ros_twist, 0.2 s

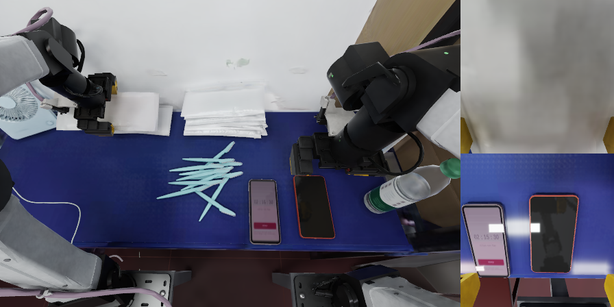R 225 -183 160, 6 0 -100, 0 -100 0, 94. L 413 326 101, 31 3 -95, 95 1 31, 92. Camera 54 2 549, 46 1 -89, 1 -100 -1

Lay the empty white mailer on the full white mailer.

right_twist: {linear: {x: 0.000, y: 0.000, z: 0.000}, angular: {x: 0.00, y: 0.00, z: 0.00}}
right_gripper: {position: 0.094}
left_twist: {linear: {x: 0.041, y: -0.009, z: -0.044}, angular: {x: -0.01, y: 0.01, z: -0.01}}
left_gripper: {position: 0.088}
